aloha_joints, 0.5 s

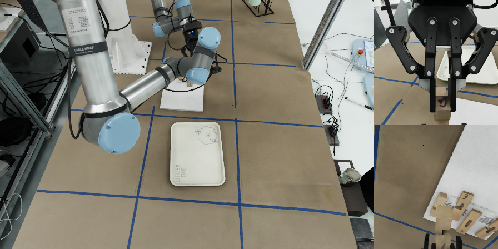R joints 45 -75 103 -50 137 144, 416 -205 173, -9 54 -84, -94 -33 -12, 20. L joints -19 -140 -67 -167 -89 -10, 409 -181 141, 31 -82 -49, -95 -31 -8, 47. Camera 409 -1138 998, -4 57 -82, 100 6 0
[-0.338, -2.451, -1.171, -2.911, -1.553, -0.169, 0.53, 0.785, -1.305, 1.802, -0.868, 2.396, 2.521, 0.22]

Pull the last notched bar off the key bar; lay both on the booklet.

[-0.345, -2.461, -1.156, -2.916, -1.560, -0.171, 0.00, 0.785, -1.305, 1.802, -0.869, 2.395, 2.522, 0.00]
